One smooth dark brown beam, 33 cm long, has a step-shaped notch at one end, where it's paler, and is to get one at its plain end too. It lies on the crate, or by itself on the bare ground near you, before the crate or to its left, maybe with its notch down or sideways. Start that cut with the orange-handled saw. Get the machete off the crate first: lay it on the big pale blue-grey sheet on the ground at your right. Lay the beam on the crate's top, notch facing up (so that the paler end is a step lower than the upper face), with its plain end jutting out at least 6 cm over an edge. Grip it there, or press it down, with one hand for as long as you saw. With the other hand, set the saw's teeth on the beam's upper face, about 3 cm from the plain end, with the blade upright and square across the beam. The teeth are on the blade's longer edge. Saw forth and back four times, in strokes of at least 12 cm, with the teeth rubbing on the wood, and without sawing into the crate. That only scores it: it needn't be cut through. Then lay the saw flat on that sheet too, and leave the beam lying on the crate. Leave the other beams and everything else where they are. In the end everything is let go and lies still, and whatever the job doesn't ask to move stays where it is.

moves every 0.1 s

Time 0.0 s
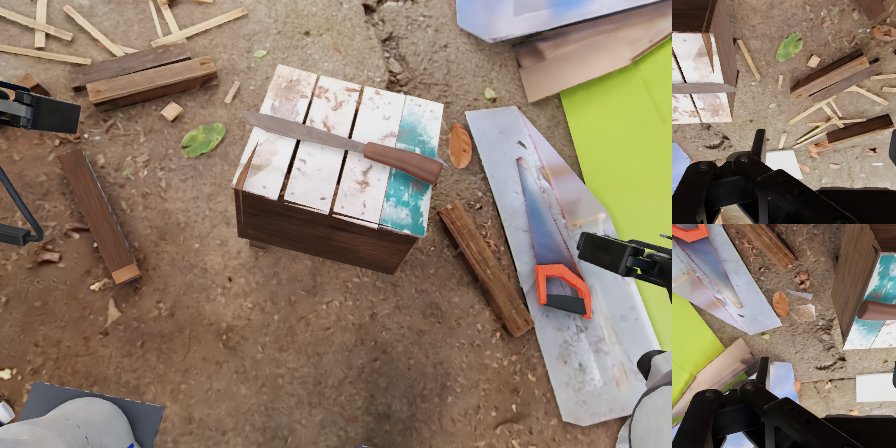C569 R600607289511587548402502519088e555565145 L445611320510589545402501520087e430565171

R493506512497495497479
R486511524494489494479
R485512527493488494480
R484514534491485492490
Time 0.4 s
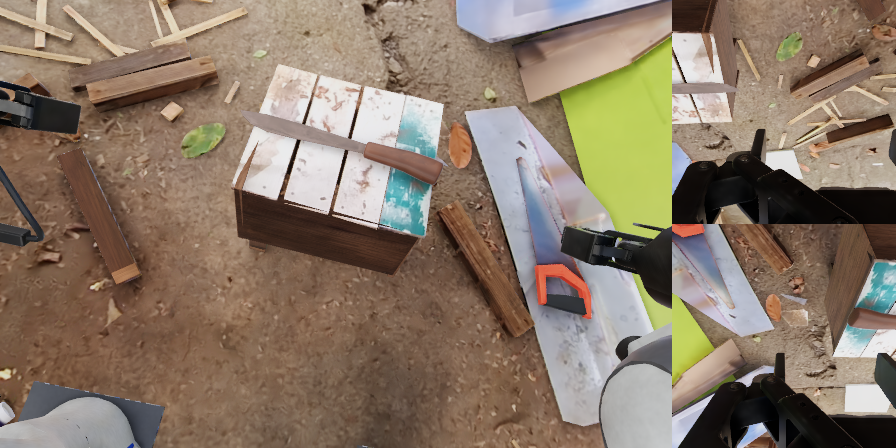C569 R596611293510589545401506511067e557561148 L445611320510589545402501520087e430565171

R485513539490484491500
R489508535491486492500
R488509539491484492500
R487509541490483492500
